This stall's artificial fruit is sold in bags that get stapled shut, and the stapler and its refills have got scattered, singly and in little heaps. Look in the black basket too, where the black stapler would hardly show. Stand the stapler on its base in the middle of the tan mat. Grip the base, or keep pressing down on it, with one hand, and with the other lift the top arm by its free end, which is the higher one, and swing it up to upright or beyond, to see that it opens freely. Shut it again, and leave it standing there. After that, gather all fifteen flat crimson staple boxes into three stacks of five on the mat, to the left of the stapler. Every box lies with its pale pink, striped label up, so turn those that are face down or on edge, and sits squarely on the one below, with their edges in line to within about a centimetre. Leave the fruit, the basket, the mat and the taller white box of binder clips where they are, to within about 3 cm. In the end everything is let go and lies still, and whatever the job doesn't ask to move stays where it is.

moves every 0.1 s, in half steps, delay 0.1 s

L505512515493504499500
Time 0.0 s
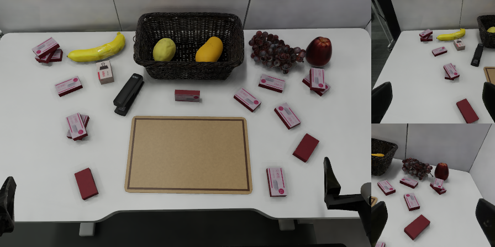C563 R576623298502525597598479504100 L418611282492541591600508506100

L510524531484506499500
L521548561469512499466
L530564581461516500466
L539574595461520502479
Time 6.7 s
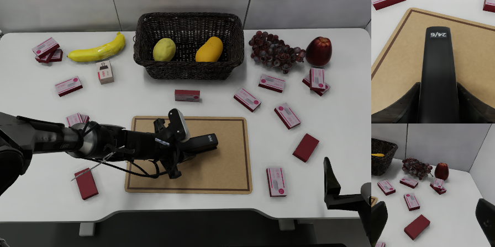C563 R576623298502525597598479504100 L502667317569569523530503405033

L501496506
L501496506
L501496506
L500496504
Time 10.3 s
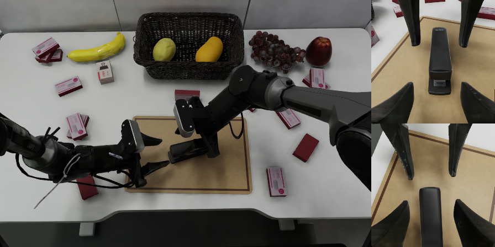C563 R494656316445581482470500595051 L486665315582549531533504406051

R493494494 L499506492
R493494494 L499506494
R495494494 L498504496
R496496495
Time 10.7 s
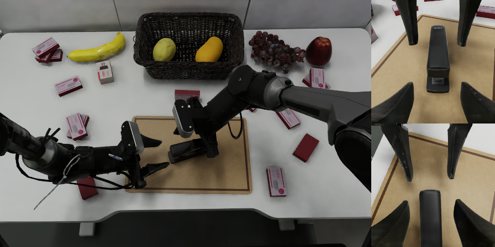C563 R494656316444581481469501595051 L486665314582549530533503406051

R497496497
hold
hold
hold
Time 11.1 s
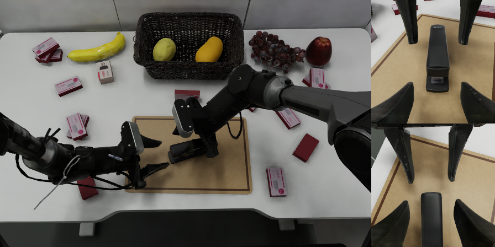C563 R493655316443580481468501595051 L486665314582549530533503406051

hold
R495520498499502498500 L514512502500502500500
R490540498 L526526504500504500500
R483546497 L541538512
R482546499 L548540518502504499500
R488530499 L544532520
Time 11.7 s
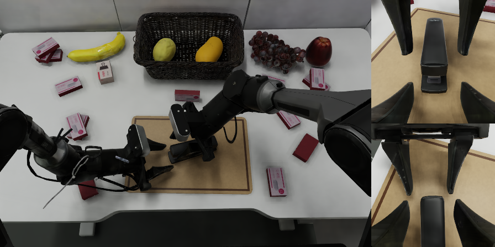C563 R491661315443580479468502595051 L490672314582550528531502405051

R496518502 L536524517
R502510504 L525512511
R503508503 L515502509
R503508503504504498475 L507502506503500501469
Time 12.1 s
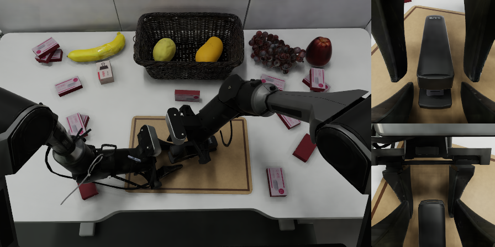C563 R490662314443580479468502595051 L494674316582549528531502405051

R503508503504504498475 L506502504501502502469
R503506501502504499487 L503502503501502502482
R503502503 L504502500501502502486
R503502503 L505502502501502502487
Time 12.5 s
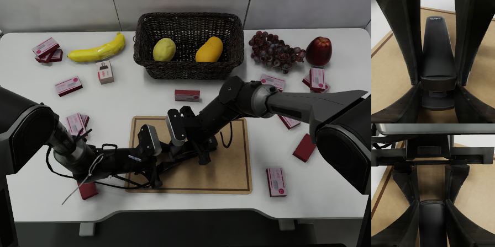C563 R490663314443580480469501595029 L494674316582549529531503405034

R503502503 L504502500501502502487
L504502500
L504502500
L504502500
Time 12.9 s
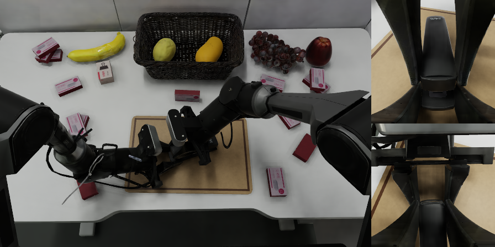C563 R490663314443580481469501595029 L494674316582549528531503405034

L504504498
L502502499
L502502499
L502502499
L502502499
R505488502 L502506499
R511476504501500497500 L502510499
R522456505500500496500 L502510499
R531434510502500495500 L499510498
R544420515502500495500 L495510498
R555418519 L492510497
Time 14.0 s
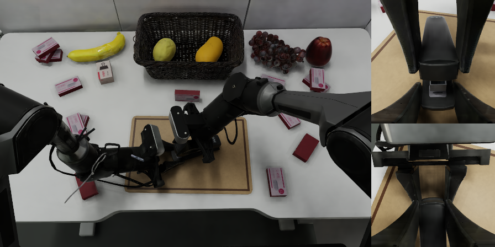C563 R494657315446582482470502595029 L496674317583548528529506404034

R566426525502498495500 L490510498495496502490
R575436530504498494500 L489510496495496502490
R583450533505500491500 L489510496495496502490
R590462534505500491500 L491510495
